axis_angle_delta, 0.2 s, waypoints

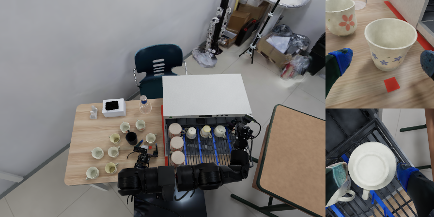R 310 -467 169, 39 -32 -87, -64 -77 0, 63. L 313 103 43, 93 -31 -18, -32 -95 0, 91. Camera -129 16 1263, 50 -2 -87, -7 -100 -2

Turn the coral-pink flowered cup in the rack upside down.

right position: -0.1 0.1 -2.3; rotation: -0.56 0.74 0.37 0.4; gripper: 2.2
left position: 1.8 -0.8 0.1; rotation: 0.06 -0.88 -0.47 0.7; gripper: 9.1
